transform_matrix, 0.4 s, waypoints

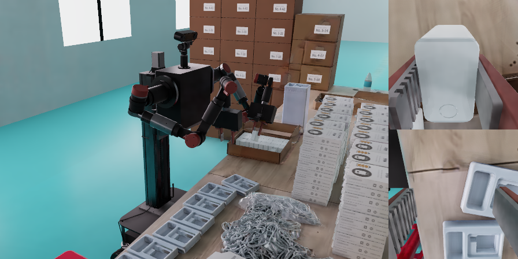R 395 -139 207, 0 12 -99, 100 1 0, 51. L 426 130 166, -1 -51 -86, -100 4 -1, 28. Base. Camera 1165 -1595 859, -52 78 -34, 83 55 0
right matrix: -0.012 1.000 -0.001 0.395 0.992 0.012 0.124 -0.139 0.124 0.001 -0.992 0.207; gripper: 0.051
left matrix: -0.040 -0.999 -0.009 0.426 -0.859 0.039 -0.511 0.130 0.511 -0.013 -0.859 0.166; gripper: 0.028
base: 0.000 0.000 0.000

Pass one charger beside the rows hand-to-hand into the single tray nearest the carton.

right matrix: -0.007 1.000 -0.002 0.408 0.848 0.007 0.530 -0.109 0.530 0.002 -0.848 0.201; gripper: 0.048
left matrix: -0.026 -1.000 -0.006 0.430 -0.671 0.022 -0.741 0.100 0.741 -0.015 -0.671 0.179; gripper: 0.000
